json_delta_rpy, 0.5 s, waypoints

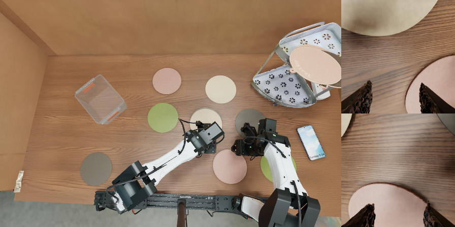R 235 -263 56, 2 27 -96, -1 -96 -27, 46. L 240 -117 68, 1 -30 -95, -2 -95 30, 45. Camera 152 -10 945, 27 7 -96, 3 -100 -6

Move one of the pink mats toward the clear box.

{"right": {"position": {"x": -50.0, "y": -26.2, "z": -9.9}, "rotation": {"roll": 0.0, "pitch": 0.5, "yaw": 0.8}}, "left": {"position": {"x": -54.8, "y": -34.1, "z": -9.3}, "rotation": {"roll": -0.1, "pitch": 0.8, "yaw": 1.5}, "grip": 0.48}}
